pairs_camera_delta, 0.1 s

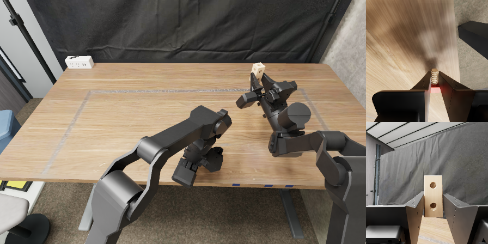R 235 -149 641, -31 -91 29, 94 -25 23, 22. L 11 143 667, -25 56 79, -37 70 -61, 9. Camera 620, -2 -67 -74

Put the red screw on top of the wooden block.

R: position x=-8 y=+2 z=+2 rotation rx=-0.1 ry=-0.4 rz=-1.2 grip=-22 | L: position x=-4 y=-13 z=-5 rotation rx=+2.9 ry=-0.2 rz=-6.9 grip=-9
